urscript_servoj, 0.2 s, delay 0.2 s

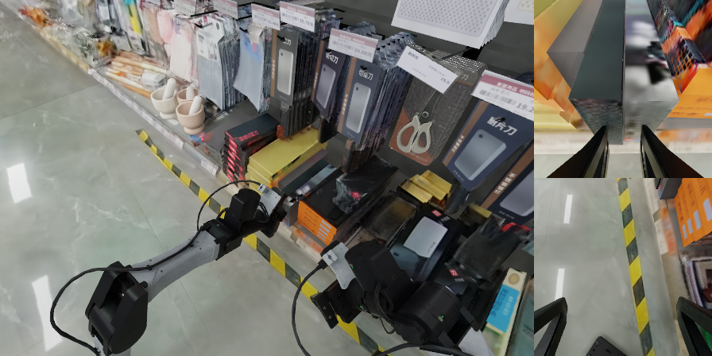R joints 34 48 71 -75 0 0, 162 -203 270, 51 34 -79, 56 -83 0, 98. L joints -44 118 94 -5 5 3, 426 -118 194, 58 -67 -47, -76 -65 0, 30. Camera -77 -56 886, 68 -4 -73, -8 -100 -2
servoj([0.5905, 0.8316, 1.2341, -1.3113, -0.0020, -0.0064]) # right
rq_move(0) # right
servoj([-0.7603, 2.0515, 1.6482, -0.0891, 0.0826, 0.0438]) # left
rq_move(178) # left

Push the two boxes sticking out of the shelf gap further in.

servoj([-0.7711, 2.1701, 1.8187, -0.1544, 0.0797, 0.0498]) # left
rq_move(182) # left
